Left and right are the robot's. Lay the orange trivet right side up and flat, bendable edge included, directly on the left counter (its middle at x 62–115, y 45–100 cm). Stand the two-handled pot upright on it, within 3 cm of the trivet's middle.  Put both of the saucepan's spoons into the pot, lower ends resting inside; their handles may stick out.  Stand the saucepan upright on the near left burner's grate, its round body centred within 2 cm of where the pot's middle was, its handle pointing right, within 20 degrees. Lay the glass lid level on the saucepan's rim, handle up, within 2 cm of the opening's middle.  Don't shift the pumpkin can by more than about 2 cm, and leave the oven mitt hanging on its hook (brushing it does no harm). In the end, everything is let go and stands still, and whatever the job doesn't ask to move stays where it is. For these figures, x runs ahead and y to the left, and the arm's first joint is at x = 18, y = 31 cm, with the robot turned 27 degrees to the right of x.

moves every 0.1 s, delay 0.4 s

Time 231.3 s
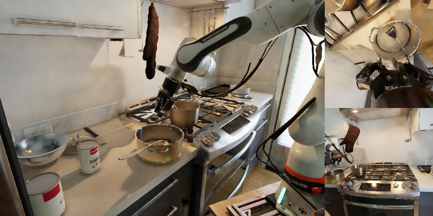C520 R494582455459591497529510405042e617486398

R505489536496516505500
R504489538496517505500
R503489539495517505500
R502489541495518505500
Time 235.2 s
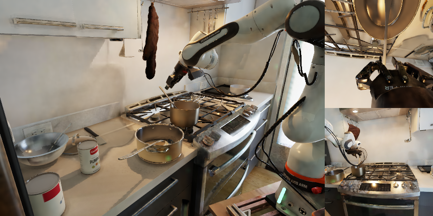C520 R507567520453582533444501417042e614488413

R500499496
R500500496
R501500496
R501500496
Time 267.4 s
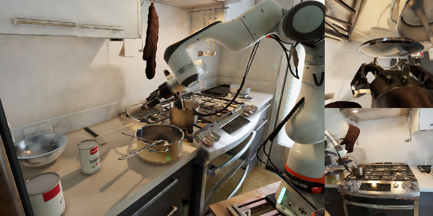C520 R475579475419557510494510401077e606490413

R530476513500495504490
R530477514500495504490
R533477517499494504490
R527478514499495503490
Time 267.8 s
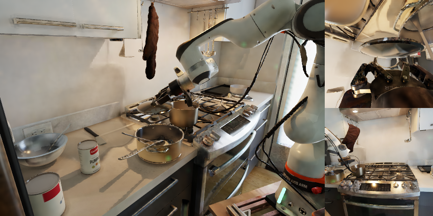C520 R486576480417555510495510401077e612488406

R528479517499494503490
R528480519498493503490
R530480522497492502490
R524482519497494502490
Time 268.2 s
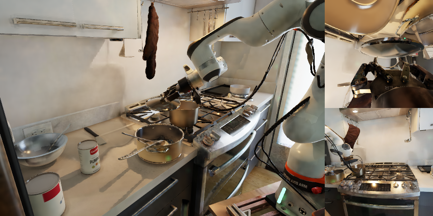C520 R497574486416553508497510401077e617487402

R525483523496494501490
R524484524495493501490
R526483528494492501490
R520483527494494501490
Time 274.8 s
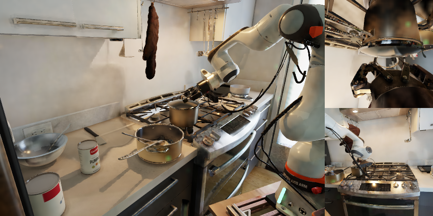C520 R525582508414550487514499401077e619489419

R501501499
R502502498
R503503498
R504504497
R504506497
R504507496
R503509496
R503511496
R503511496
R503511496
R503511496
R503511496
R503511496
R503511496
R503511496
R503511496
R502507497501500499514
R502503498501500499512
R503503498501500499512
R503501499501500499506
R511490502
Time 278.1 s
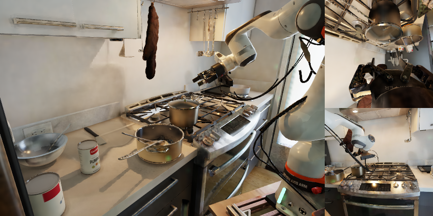C520 R542556508414549488515501401088e626486405

R504496502
R504496502
R504496502
R504496502
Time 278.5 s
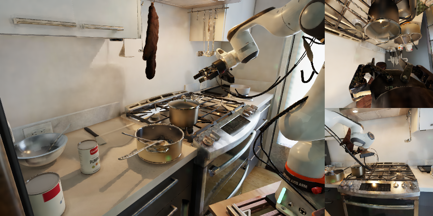C520 R543553507414549488515501401088e626486403

R503496502
R501495502
R499496501
R498498500
R498499500
R498499500
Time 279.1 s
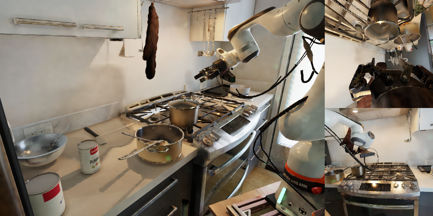C520 R544553507414550487514500401088e626486403

hold
hold
hold
hold
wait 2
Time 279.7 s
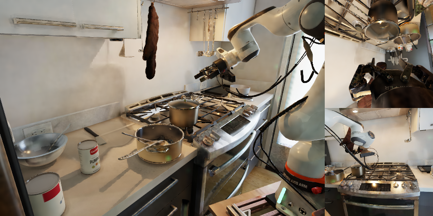C520 R544553507414550487514499401088e626486403

hold
hold
hold
hold
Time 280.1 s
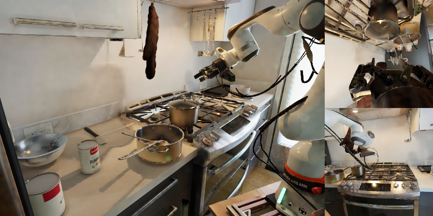C520 R544552507415550487514500401088e626486403

hold
hold
hold
hold
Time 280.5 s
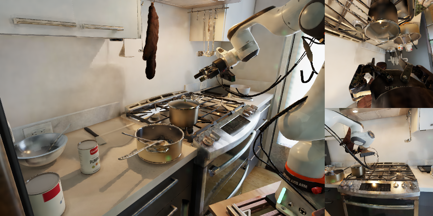C520 R544552507415550487514500401088e626486403

hold
hold
hold
hold
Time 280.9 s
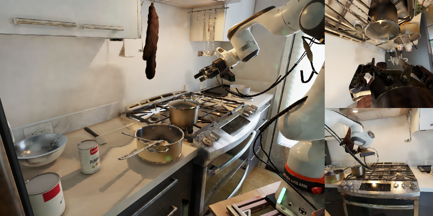C520 R544552507415550487514500401088e626486403

done
